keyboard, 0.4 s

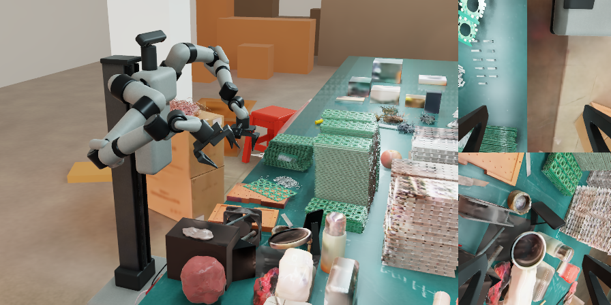R -10 519 1396, 64 74 18, 74 -67 12, 89. L 57 685 1945, 0 100 2, -95 -1 31, 89. Camera 828, 0 34 94, 100 0 0

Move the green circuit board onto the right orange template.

R> d56 f42 w7 i16 e5 j4
